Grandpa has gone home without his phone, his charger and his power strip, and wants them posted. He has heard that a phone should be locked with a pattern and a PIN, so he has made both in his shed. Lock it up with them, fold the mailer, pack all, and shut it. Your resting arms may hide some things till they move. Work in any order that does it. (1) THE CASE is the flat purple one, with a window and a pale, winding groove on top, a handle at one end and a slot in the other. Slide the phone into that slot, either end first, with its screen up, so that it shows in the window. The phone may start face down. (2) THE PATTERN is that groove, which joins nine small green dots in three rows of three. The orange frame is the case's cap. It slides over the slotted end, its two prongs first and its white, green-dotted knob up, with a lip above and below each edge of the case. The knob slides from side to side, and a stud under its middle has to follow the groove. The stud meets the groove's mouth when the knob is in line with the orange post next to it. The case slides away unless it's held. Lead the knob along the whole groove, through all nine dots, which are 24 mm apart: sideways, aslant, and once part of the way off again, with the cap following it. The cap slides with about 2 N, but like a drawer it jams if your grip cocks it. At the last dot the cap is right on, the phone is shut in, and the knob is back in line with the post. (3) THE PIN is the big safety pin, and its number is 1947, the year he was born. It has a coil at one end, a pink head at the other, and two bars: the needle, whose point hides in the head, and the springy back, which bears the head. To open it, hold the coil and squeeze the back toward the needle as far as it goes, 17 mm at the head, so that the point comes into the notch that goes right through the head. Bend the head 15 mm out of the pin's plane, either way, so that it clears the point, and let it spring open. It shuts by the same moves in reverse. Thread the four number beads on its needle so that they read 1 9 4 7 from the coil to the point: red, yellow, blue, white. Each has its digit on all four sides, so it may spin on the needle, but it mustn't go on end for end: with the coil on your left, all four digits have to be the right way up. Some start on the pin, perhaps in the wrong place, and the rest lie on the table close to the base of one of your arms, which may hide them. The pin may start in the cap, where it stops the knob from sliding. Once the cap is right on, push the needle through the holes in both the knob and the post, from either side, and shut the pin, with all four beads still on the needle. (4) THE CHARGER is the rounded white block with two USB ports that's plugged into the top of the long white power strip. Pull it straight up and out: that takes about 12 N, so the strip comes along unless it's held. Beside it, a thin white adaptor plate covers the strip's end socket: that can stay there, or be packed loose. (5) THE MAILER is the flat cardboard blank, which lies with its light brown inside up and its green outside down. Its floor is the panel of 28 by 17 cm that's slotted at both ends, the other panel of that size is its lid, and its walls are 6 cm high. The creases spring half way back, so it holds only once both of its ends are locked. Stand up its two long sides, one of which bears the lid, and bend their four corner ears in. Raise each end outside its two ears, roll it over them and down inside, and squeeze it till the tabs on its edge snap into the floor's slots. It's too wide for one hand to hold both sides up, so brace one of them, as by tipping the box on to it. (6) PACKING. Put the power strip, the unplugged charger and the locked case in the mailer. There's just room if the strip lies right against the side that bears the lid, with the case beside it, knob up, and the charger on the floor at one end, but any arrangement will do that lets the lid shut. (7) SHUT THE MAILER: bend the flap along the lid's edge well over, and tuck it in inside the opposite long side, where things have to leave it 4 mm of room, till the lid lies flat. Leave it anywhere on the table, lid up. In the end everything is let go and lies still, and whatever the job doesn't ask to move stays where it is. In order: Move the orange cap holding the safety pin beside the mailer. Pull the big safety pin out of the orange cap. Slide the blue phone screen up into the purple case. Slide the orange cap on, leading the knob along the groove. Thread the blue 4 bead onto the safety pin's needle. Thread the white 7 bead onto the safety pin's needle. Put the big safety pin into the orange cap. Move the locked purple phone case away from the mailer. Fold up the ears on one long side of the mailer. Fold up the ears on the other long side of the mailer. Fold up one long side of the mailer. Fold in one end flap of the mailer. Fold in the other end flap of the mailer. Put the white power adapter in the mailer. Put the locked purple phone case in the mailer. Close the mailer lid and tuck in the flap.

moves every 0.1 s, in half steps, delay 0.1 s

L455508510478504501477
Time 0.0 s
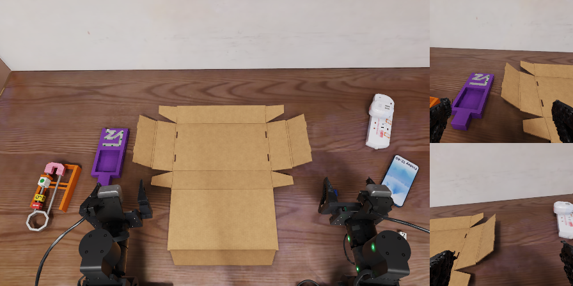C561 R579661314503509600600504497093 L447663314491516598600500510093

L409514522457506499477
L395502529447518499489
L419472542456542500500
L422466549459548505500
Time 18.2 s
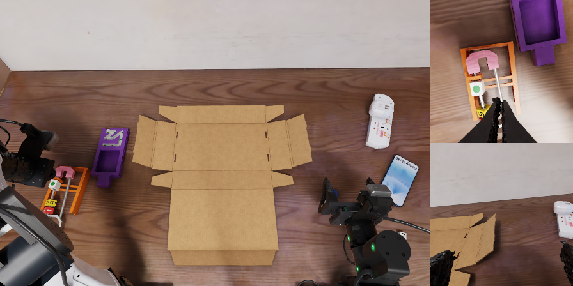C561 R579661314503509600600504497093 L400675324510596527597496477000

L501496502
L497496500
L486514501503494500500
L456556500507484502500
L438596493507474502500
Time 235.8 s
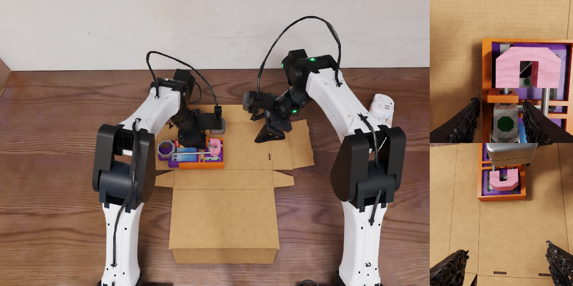C561 R529675356442581493497507600069 L494697358534594499502498400039

hold
hold
hold
hold
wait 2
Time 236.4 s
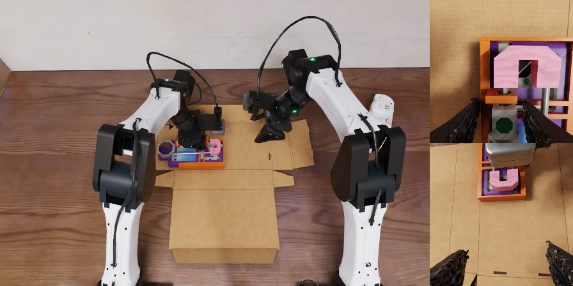C561 R529675356442581493497507600069 L494697358534594499502498400039

L497502500500500500462
L496502498498500501462
L494506492497500502471
L493506490497500502471
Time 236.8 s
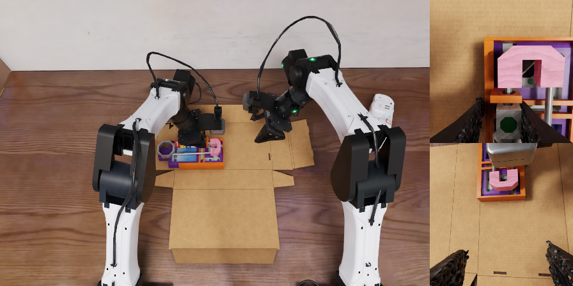C561 R529675356442581493497507600069 L494697359534594500501499400030

L493506490497500502471
L493506490
L493506490
L493506490
L493496490
L493486490
L493468490
L494452492
L495432494
L500412503506498498490
L502416516512498496490
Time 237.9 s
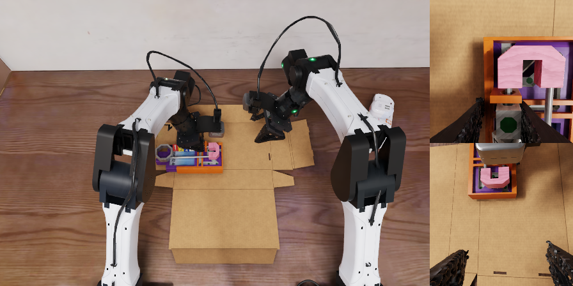C561 R529675356442581493497507600069 L492696354530595492501491400030

L510420527517498493490
L509426526517498493490
L509430523517498493490
L508432521516498491490
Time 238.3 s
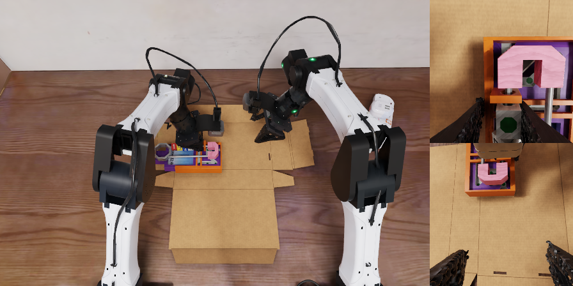C561 R529675356442581493497507600069 L492695354530595492501492400030

L510432520516498491490
L510432520516498491490
L510432520514498492490
L510432520514498492490
L508432521516498491490
L509432523516498491490
L511432522516498491490
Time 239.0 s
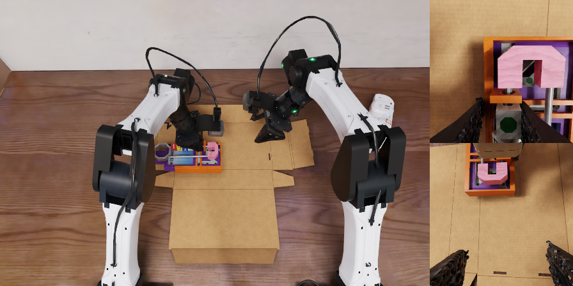C561 R529675356442581493497507600069 L492695354530595492500492400030

R500500500500500500460 L510402517517498490490
R500500500500500500460 L509372513519496489490
R500500500500500500460 L511360515522496489490
R500500500500500500470 L484360519526488488490
